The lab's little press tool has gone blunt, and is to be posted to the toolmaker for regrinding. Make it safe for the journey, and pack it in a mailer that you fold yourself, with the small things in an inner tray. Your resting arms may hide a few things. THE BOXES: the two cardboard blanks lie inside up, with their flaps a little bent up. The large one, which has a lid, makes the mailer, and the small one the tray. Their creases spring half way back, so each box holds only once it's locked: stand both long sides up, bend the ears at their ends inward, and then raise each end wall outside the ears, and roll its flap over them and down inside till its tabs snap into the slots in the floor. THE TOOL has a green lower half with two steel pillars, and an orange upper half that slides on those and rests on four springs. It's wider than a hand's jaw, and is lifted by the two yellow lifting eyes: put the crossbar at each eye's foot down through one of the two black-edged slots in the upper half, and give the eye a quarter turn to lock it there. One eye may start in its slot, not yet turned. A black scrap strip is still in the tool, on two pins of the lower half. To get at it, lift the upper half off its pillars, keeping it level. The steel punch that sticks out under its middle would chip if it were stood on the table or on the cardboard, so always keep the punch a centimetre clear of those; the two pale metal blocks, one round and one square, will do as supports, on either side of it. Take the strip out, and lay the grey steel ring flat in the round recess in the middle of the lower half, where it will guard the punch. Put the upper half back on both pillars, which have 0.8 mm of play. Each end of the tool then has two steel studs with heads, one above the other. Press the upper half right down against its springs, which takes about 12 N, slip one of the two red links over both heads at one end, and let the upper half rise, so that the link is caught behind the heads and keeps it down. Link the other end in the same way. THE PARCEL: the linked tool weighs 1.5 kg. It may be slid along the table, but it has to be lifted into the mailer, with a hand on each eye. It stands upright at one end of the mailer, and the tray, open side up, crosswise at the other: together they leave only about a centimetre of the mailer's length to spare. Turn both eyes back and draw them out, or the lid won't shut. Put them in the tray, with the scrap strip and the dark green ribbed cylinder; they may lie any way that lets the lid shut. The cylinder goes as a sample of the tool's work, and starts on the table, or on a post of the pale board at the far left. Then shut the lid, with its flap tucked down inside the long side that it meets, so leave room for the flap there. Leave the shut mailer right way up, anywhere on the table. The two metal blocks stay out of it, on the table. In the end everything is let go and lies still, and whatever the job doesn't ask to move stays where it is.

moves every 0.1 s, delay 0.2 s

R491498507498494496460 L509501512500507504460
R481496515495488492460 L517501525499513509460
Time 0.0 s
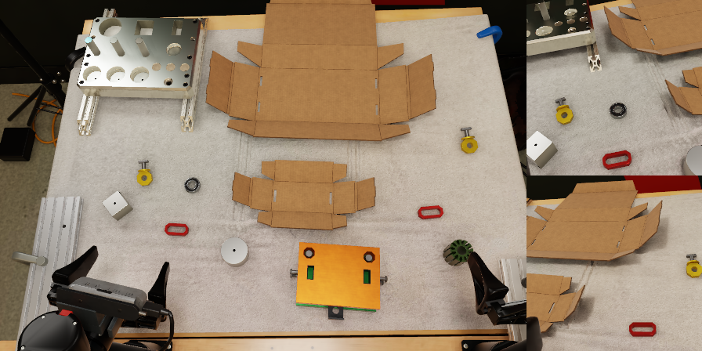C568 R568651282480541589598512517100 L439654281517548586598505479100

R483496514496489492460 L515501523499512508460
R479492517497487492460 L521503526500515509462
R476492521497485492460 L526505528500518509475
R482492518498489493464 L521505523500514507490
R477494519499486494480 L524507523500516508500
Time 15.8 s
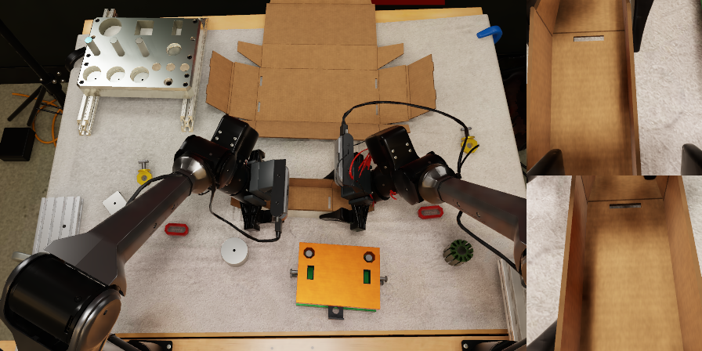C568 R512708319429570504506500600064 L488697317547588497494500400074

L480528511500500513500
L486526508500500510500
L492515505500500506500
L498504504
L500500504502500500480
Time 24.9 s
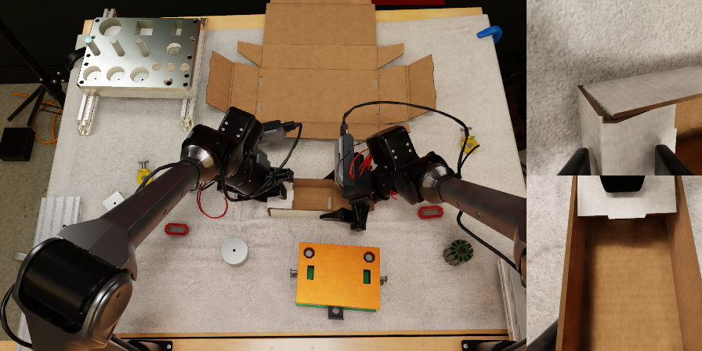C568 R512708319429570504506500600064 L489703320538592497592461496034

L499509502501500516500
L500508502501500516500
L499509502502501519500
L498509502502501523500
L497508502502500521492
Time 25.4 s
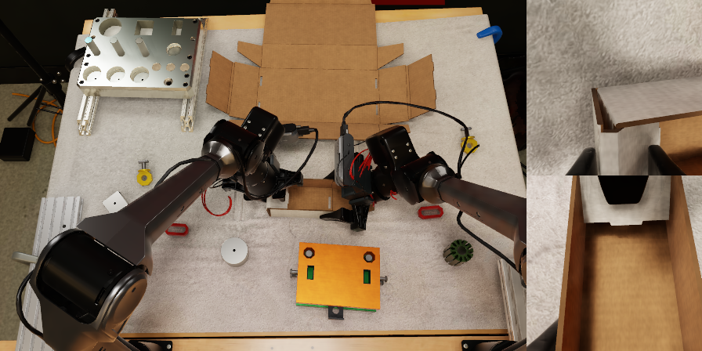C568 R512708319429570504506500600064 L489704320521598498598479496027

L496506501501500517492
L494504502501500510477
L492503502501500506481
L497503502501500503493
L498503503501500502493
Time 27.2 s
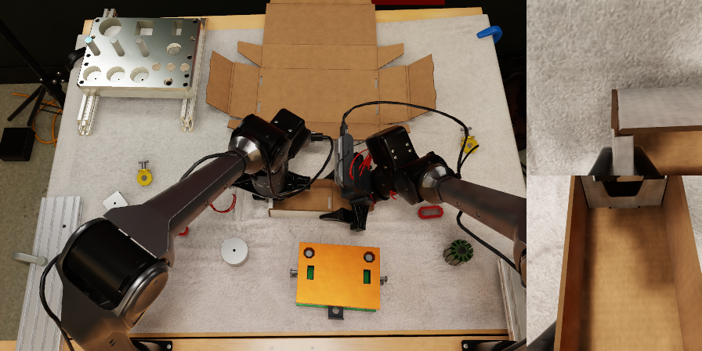C568 R512708319429570504505500600064 L487705320501600499600499495008

R500499501500500500516 L500499500
R500499501500500500516 L501497499
R504495501500500493509 L501497500
R507489502501500488500 L501498500
R511486502501499483500 L501498499
R512484503501499481500 L501498499
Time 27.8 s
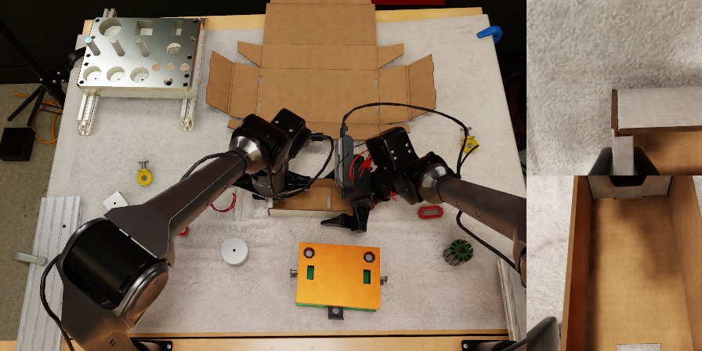C568 R513709318432573503506502600079 L486705320500600500600500495008

R511483503502498481500 L501498498
R512483504502498482500 L501498498
R513485504502498482500 L501498499
R514487504502498482500 L501498499
R506489504503498488500 L501498499
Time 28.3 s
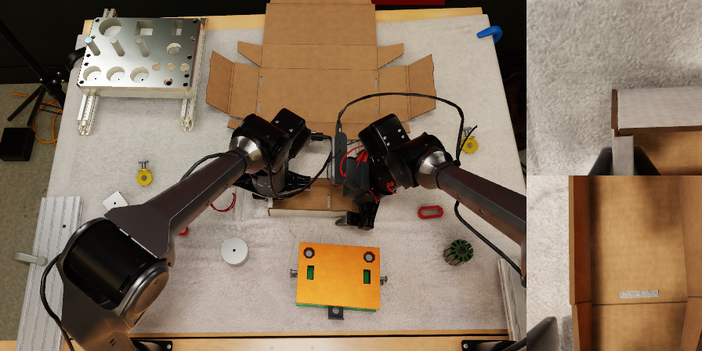C568 R521707317458591500506503600079 L486705320499600500600501495008

R499490505503498495500 L501498499
R494491505503498500480 L501498499
R493491506503499501480 L501498499
R494491505503499502490
R494492503502499502500 L502498502
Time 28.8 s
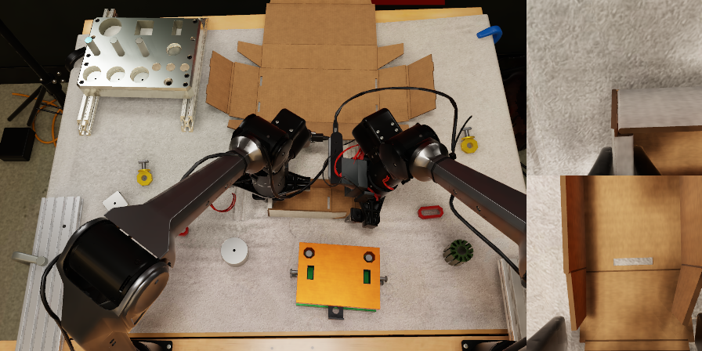C568 R524706318469595500506502600066 L486705320499600499600501494008

R494492504502499502500 L502499502
R494493503 L501499502
R493493503502499502479 L501499502
R492494502501499501479 L501499501
R490495502501499501462 L502499501
R488495502501499502462
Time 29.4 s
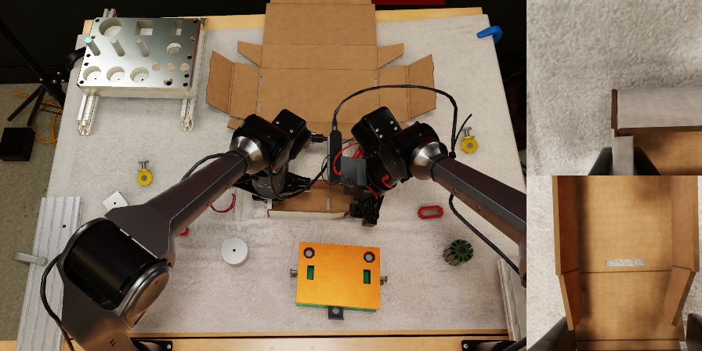C568 R524705318469595501506501600061 L486705319499600499600501494008

R487496502501499503462
R487496501501499503490
R487496501501498503490
R488496501501498503490
R489496501501498504514
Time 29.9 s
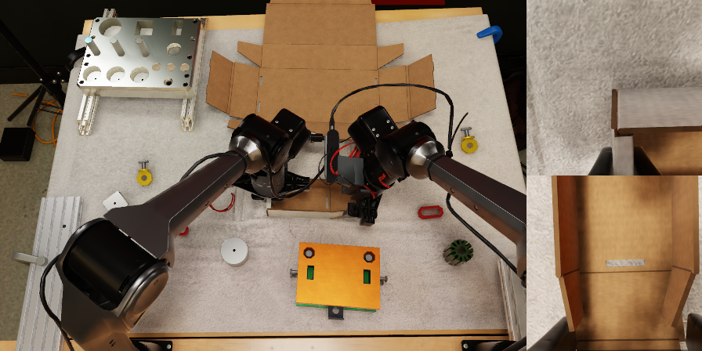C568 R523705319470596502506500600060 L486705320498600500600502494008

R489496500501498504512 L502500500
R490488500499503504510 L502500500
R498482501497510502500
R504479501494517501500 L498500498499503501493
R507480500492520500500 L498500498499503501493
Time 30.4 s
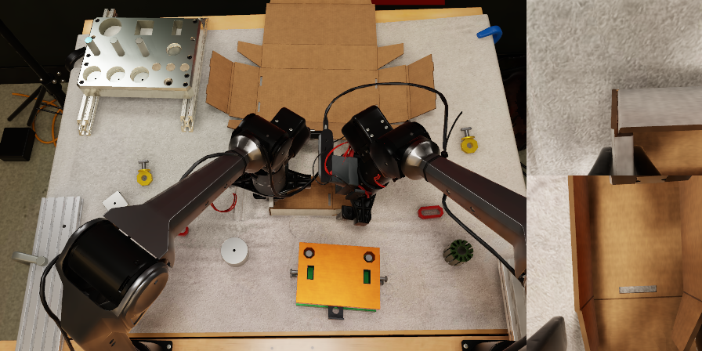C568 R520703319467595502506500600071 L487705320500600500600500498008

R512483499491522500500 L498500498
R515486499491522500500 L498501498
R519489499491522500460 L498501498
R522491500491523500460 L498501498
R523495500492522499460 L498501499
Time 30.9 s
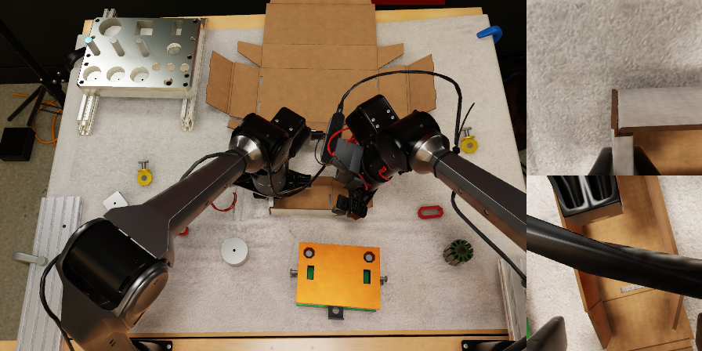C568 R520695318466594502530509595064 L487705320500600500600500496008

R523498500492519499462
R522501498493516499475
R518504497494511499494
R517505496494510499500
R517504496494511498500
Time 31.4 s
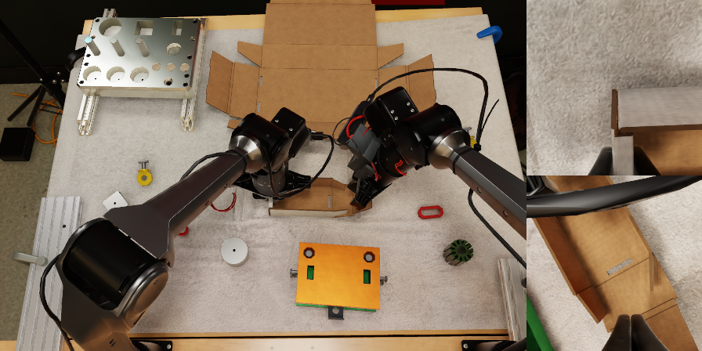C568 R525691319465594503552517584000 L487705320500600500600500495008

R519504497494512498500
R519504497494513498500
R517504497495510498500
R514505496496506498500
R511505496497504498500
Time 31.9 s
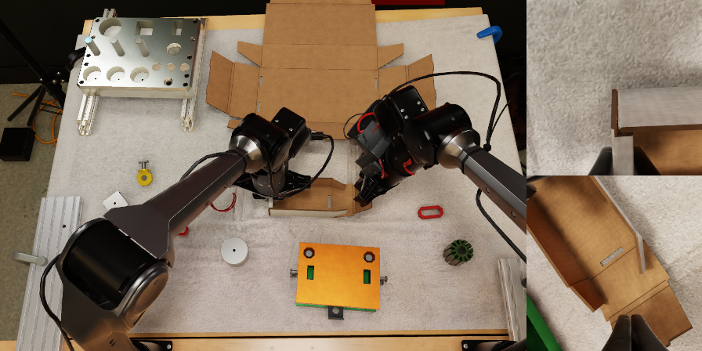C568 R528691319465594503561520576000 L487705320500600500600500495008

R510505497498503498500
R510505497498503498500
R510505497498502498500
R509505498
R506503499
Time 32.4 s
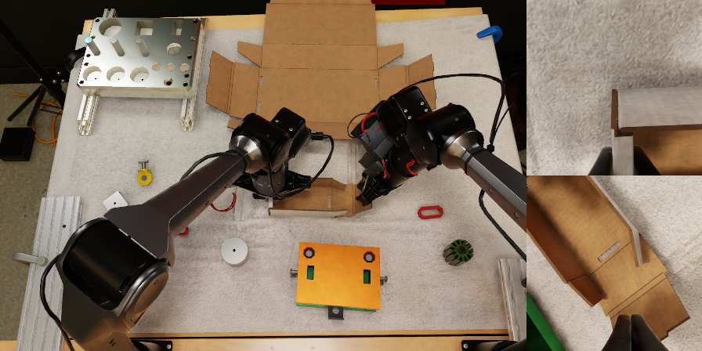C568 R529691318466594502563521575000 L487705320500600500600500495008

R504502500
R502501500
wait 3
R496501501503493500540
R493501501505487500540
R490502501507481499540
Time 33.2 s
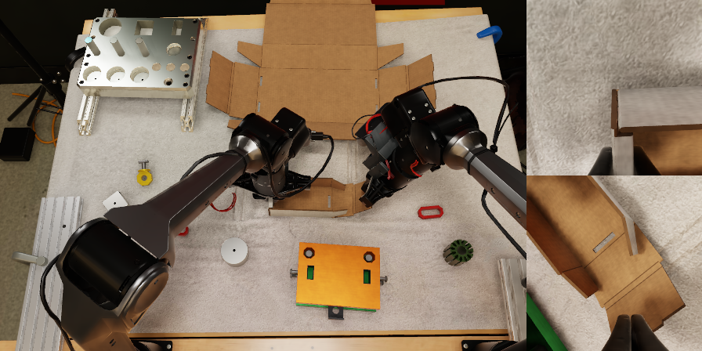C568 R530692318467594501564522574005 L487705320500600500600500495008

R487503502508478499540
R485505503509477499535
R484505505509477500520
R485506506510477500506
R486506506510477500500
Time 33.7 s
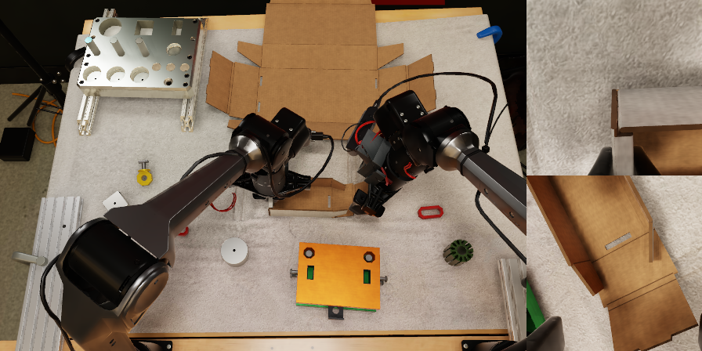C568 R528693317467595500542515589079 L487705320500600500600500495008

R487508506510477500500
R488509506510477500500
R488517506509480500500
R489525505508483500500
R491522503505489500500
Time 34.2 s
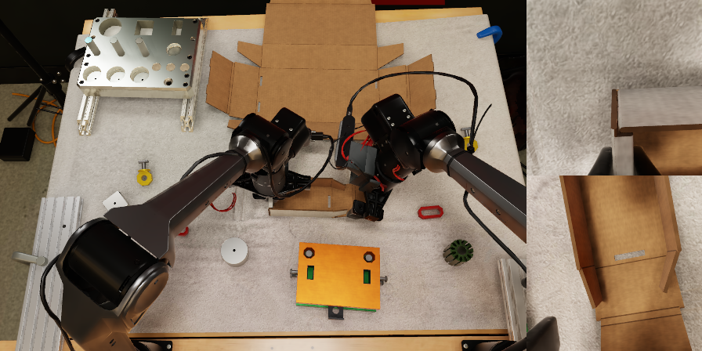C568 R525696318467595500517506598080 L487705320500600500600500495008

R494515501503493500500
R495507501502497500480
R495503502501498501480
R496503501501498501490
R496503501
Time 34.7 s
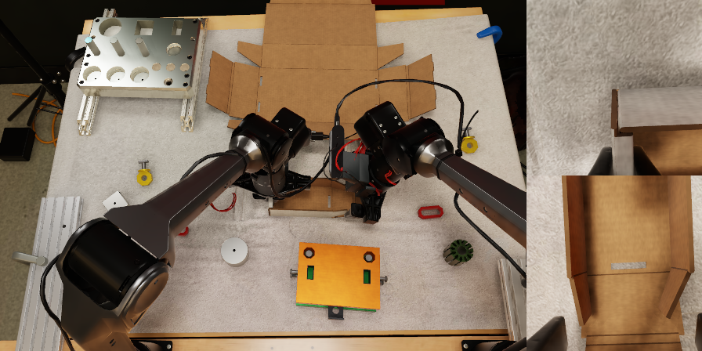C568 R524701318467594502507501600066 L487705320500600500600500495008

R497502501
R498502500
R497501500500499500479
R496500500500500500479
R495500500500500500471
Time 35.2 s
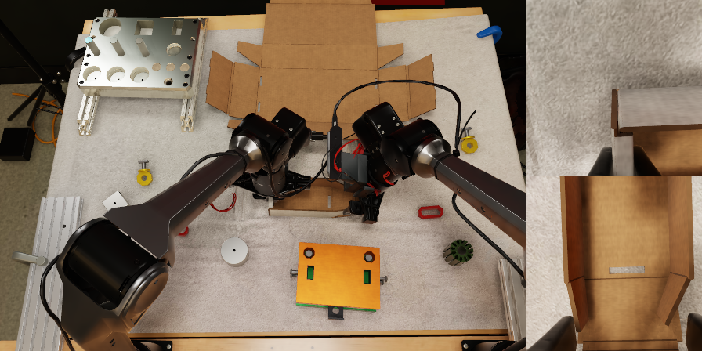C568 R523702319467594502505500600051 L486705320500600500600500495008

R493499501500501500481
R492498502500501500491
R492497503
R494496504
R495495504
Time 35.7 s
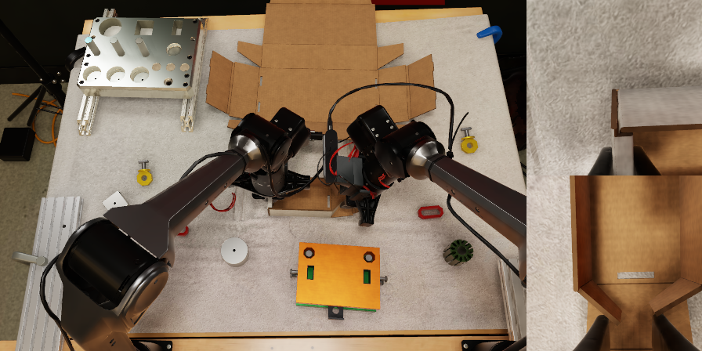C568 R521703318468595501504501600023 L486705320500600500600500495008

R497495504501501501540
R497495504501501501540
R499487504499506501535
R500480503497511502516
R503478501494516501505
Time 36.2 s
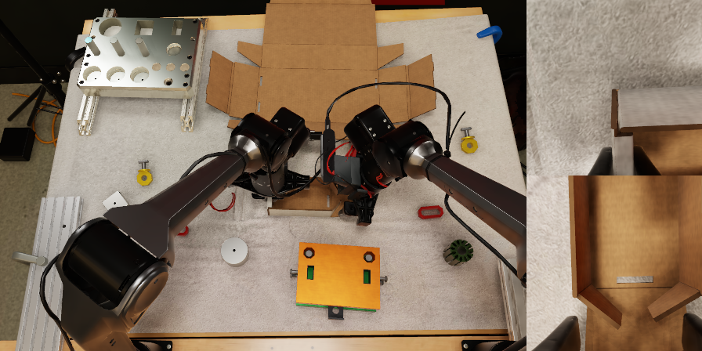C568 R521703318468595501505500600061 L486705320500600500600500496008

R505477499493519501500
R508479498492520501500
R511481498492521502500
R515485499492522502460
R517487499492522502460
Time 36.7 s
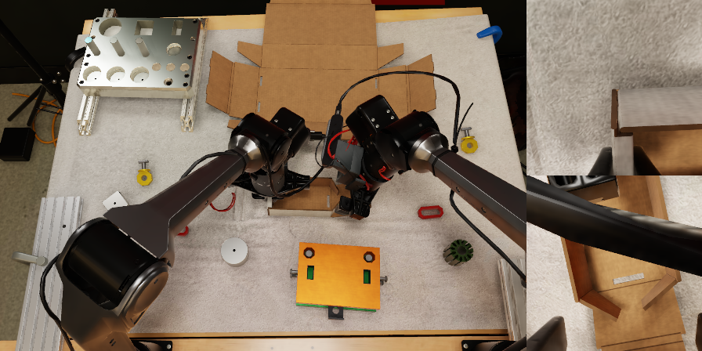C568 R521696319468595502526507596071 L486705320500600500600500495008

R517490498492520502460
R517494496492518502462
R515496495493515501475
R511498494495510501494
R510498495495509501500
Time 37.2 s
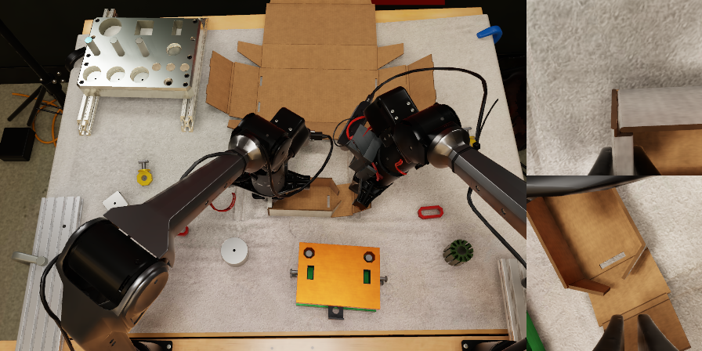C568 R526692320467595503550514585003 L486705320500600500600500495008

R511498495495509501500
R512498495494511501500
R512498495494511501500
R509498495496508502500
R507498495497504501500
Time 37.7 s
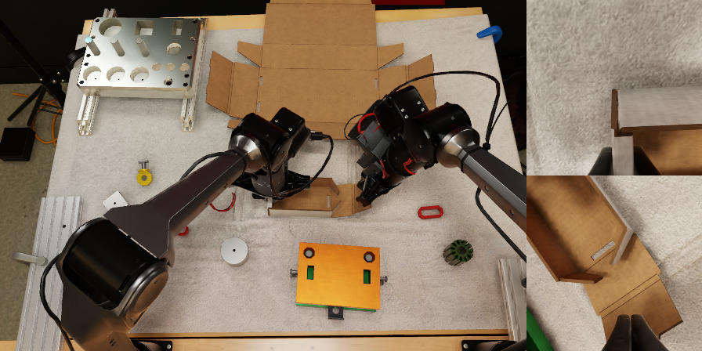C568 R529692319468595503561518577000 L486705320500600500600500495008

R505498495498502501500
R503498496
R503498496
R503499496
R503499496
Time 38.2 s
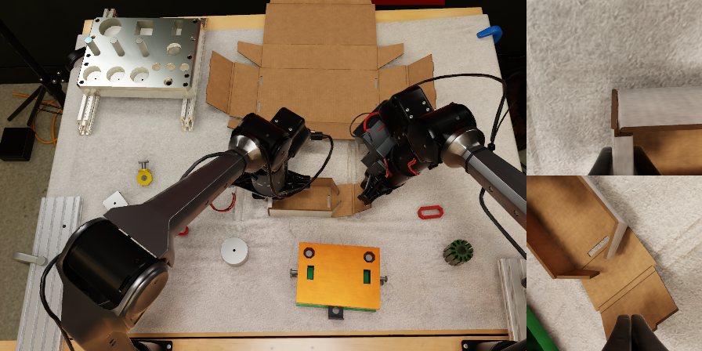C568 R530692319468595503564520574000 L486705320500600500600500495008

R502500497
R501500498
hold
hold
hold
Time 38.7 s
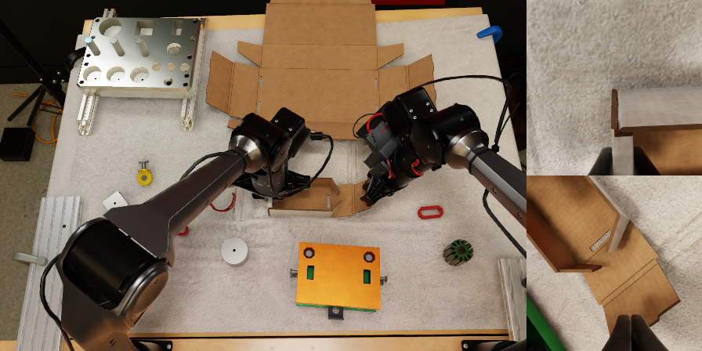C568 R531691318467594502565521573000 L486705320500600500600500495008

R506501500497507501500
R512503500495514501500
R517504500493520501500
R518504500492522501500
R516507500492522501500
R514509501492521501500
R509514501492521501500
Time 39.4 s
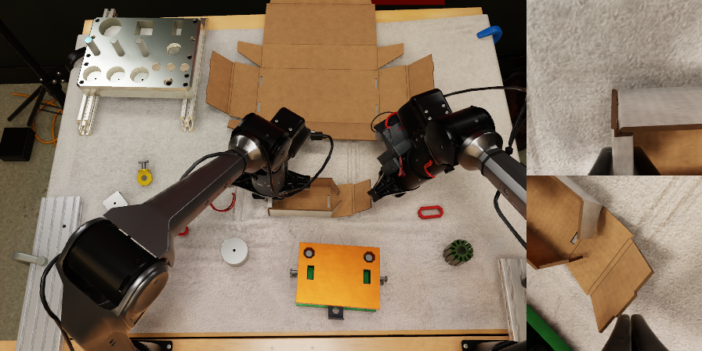C568 R537693318467594501580528553000 L486705320500600500600500495008

R504516502493522501500
R499519503493522501500
R497521504493522501500
R496522504493522501500
R495522504493522501500
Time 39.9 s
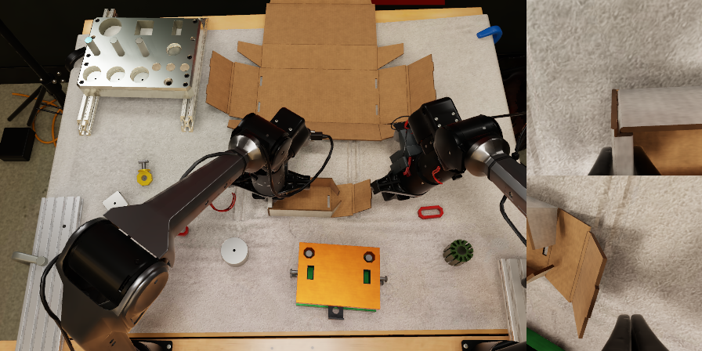C568 R539697317467594501591532526000 L486705320500600500600500495008

R493528503494518501500
R492535503495514501500
R489527502497507500500
R486515502
R481501503
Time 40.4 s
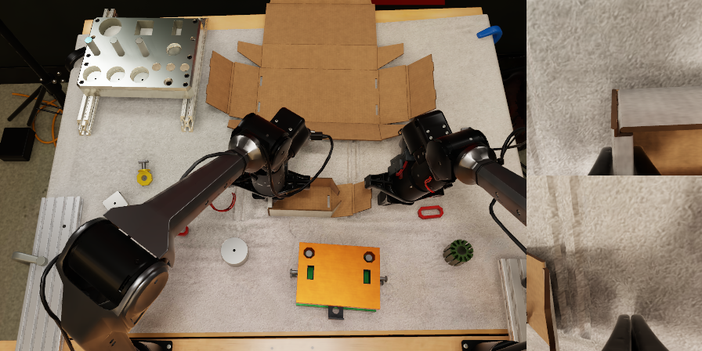C568 R538709317466594501594534495000 L486705320500600500600500495008

R478493504
R478489506
R480487506
R482488504
R482488503
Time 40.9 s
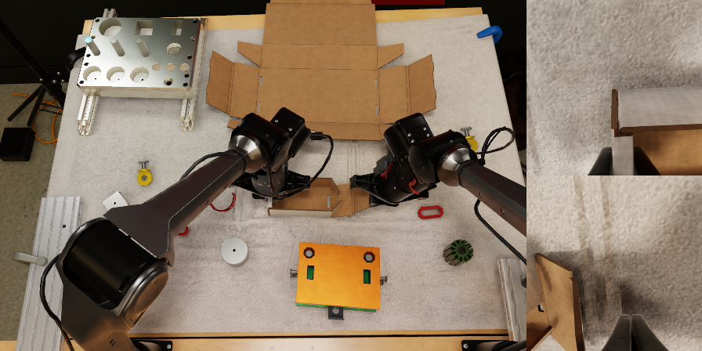C568 R532707318466594501594534495000 L486705320500600500600500495008

R481491503502499499520
R480493504502499499520
R483496504502499501528
R485498504502499504516
R487493504502499508508
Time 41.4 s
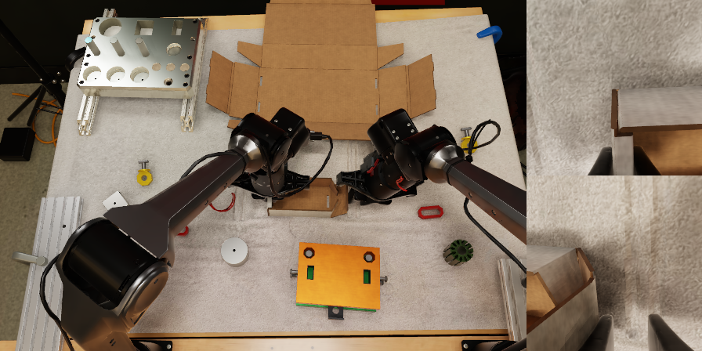C568 R526704318466594500594534495022 L486705320499600499600500496008

R488487504502499511500
R487485504502499513500
R485483504503499514500
R483486504503499510500
R482489504503499506500
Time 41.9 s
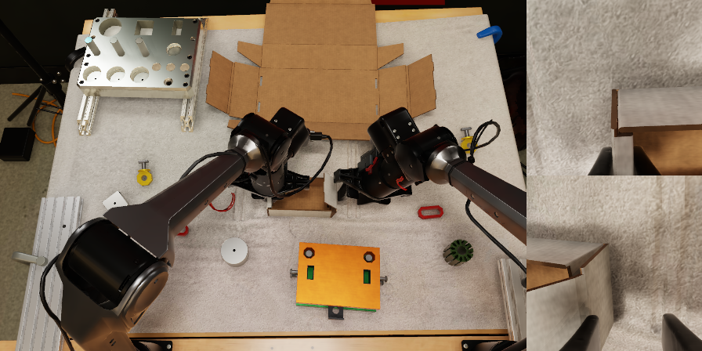C568 R522701318457590500590543495034 L486705320499600499600501495008

R481496504502499503500
R478500504502499502500
R478505505503499501500 L502498501500500492517
R480510505 L504496503500500484517
R486509505 L503493503499500478513
